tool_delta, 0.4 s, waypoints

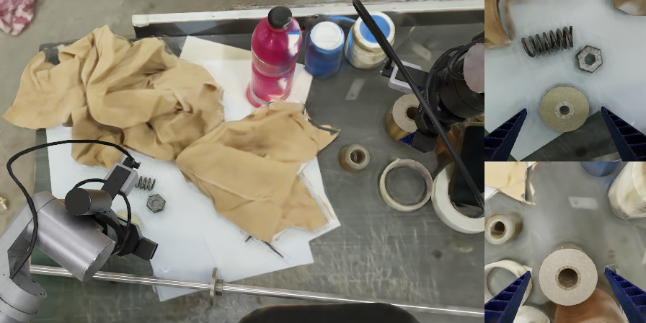R 304 1036 364, -30 95 11, 36 0 93, 103. L -214 1073 162, 10 97 22, 91 0 -42, 103. Camera 1096, 0 97 26, 100 0 0

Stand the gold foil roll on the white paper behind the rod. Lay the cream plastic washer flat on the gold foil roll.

R494501515500499499460 L498500507500501500460
